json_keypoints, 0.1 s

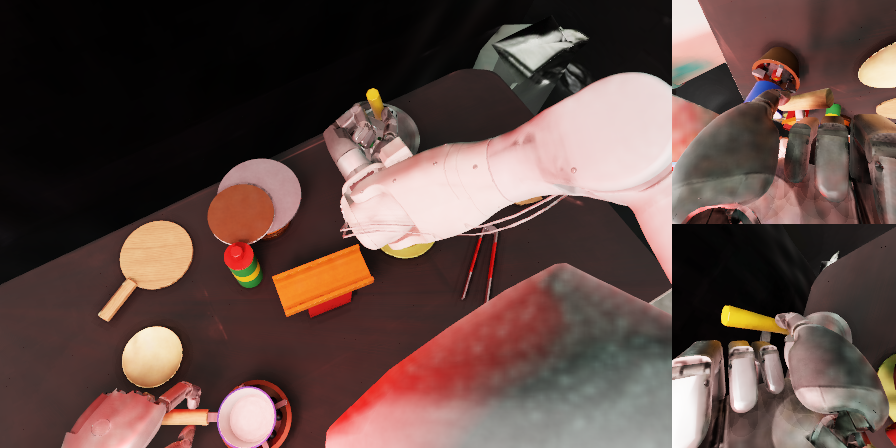R 598 -236 159, 54 -84 2, -84 -54 0, 16, tips -41 -85 195, -38 -108 195, -23 -78 100, -3 -80 92, 15 -86 82. L 313 244 119, -10 -39 -92, 88 -46 10, 16, tips -40 88 191, -40 114 194, -19 78 98, 0 79 92, 19 85 82. Camera 203 79 817, 34 -20 -92, -51 -86 0
{"right": {"points": [533.4, -135.6, 156.8, 613.7, -226.6, 158.5, 583.2, -246.2, 158.7], "thumb": [-41.2, -84.9, 194.7], "index": [-38.3, -108.0, 195.1], "middle": [-22.8, -78.2, 100.2], "ring": [-2.8, -80.1, 92.4], "little": [15.1, -86.0, 81.7]}, "left": {"points": [325.2, 290.5, 228.8, 328.9, 235.8, 120.6, 297.4, 252.4, 117.0], "thumb": [-39.7, 88.1, 191.1], "index": [-40.1, 114.0, 193.8], "middle": [-19.0, 78.2, 98.1], "ring": [0.5, 79.2, 92.4], "little": [19.1, 85.2, 81.6]}}

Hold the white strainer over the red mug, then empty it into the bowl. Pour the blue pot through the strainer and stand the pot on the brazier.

{"right": {"points": [530.4, -150.0, 198.6, 600.0, -247.0, 182.6, 582.8, -257.1, 181.8], "middle": [-22.7, -78.1, 100.3]}, "left": {"points": [325.4, 290.8, 217.7, 322.0, 239.6, 108.8, 304.4, 248.8, 106.8], "thumb": [-39.7, 88.0, 191.2], "middle": [-19.0, 78.2, 98.2], "ring": [0.5, 79.2, 92.5]}}
